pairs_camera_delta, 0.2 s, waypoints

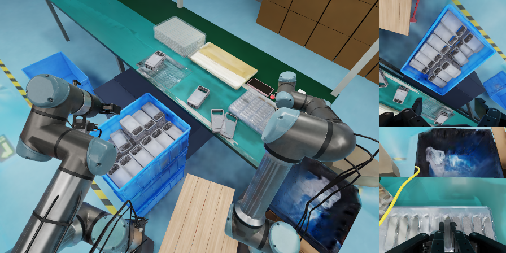R 525 -8 1185, 21 73 65, -70 58 -41, 13. L -310 -54 765, 1 8 100, -100 -6 2, 88. Camera 1039, 3 -55 -84

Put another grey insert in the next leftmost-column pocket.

R: position x=+0 y=-2 z=-2 rotation rx=+0.4 ry=+0.4 rz=-0.2 grip=-1 | L: position x=+0 y=+0 z=+0
